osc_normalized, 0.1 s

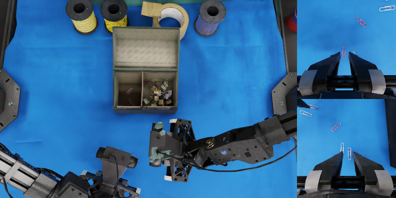R -131 -40 49, 4 50 -87, 100 -10 -1, 16. L -208 88 36, 29 -8 -96, -30 -95 -1, 16. Camera -159 11 781, 23 -2 -97, 1 -100 2

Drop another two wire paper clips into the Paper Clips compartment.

[0.000, 0.000, 0.000, -0.008, -0.002, -0.001, 0.45, 0.000, 0.000, 0.000, 0.000, 0.000, 0.000, 0.46]
